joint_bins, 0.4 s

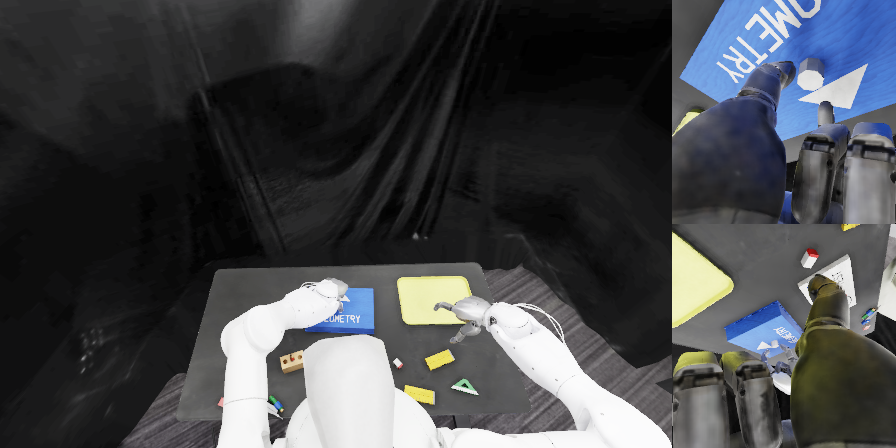R joints 107 -91 -32 103 -102 6 23, 389 -346 191, 3 27 -96, -97 -22 -9, 96, tips -59 -45 200, -62 -157 197, -22 -77 99, -3 -78 93, 16 -85 82. L joints 100 -5 -51 64 -55 -2 -16, 560 4 76, 0 0 -100, 99 -12 0, 39, tips -50 69 198, -51 117 198, -28 75 100, -8 77 94, 9 86 86. Camera -46 25 1231, 66 -2 -75, -7 -100 -3

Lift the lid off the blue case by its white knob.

128 128 128 128 128 128 128 255 128 128 128 128 128 128 128 128 128 128 128 128 128 128 128 116 125 138 121 115 131 126 104 128 128 128 128 128 128 128 128 128 128 128 128 128 128 128
